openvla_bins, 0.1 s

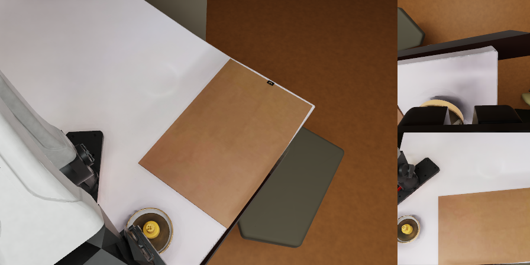R -104 171 474, 5 37 93, -76 62 -21, 4. Camera 536, 1 -45 -89

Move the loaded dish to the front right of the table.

129 129 132 128 127 127 0
